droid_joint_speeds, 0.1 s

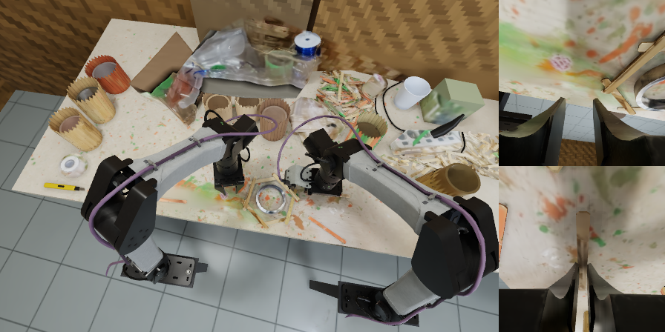R joints 34 110 77 -59 0 -58, 285 -157 40, -2 -2 -100, 100 2 -2, 9. L joints -30 105 75 -63 0 -45, 244 143 59, -4 2 -100, 26 -96 -3, 29. Camera 38 53 747, 39 6 -92, 15 -99 0

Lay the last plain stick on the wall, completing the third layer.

[0.29, 0.03, 0.05, -0.04, -0.02, 0.09, 1.00, 0.35, -0.33, -0.36, 0.05, 0.03, -0.35, 0.65]
